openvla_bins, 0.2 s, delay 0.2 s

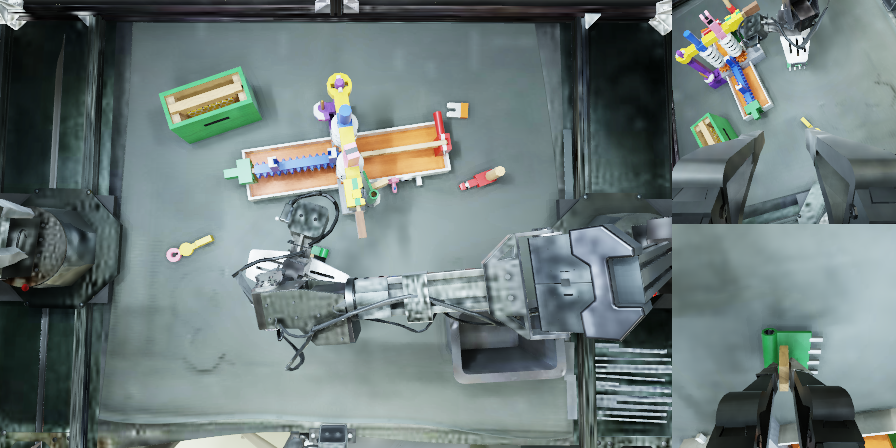R -42 67 685, 16 -15 98, -96 -26 12, 8. L -313 8 399, 69 6 73, -30 93 20, 32. Camera 717, 0 -7 -100

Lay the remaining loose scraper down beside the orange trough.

128 128 128 128 128 128 95 128 128 128 128 128 128 128
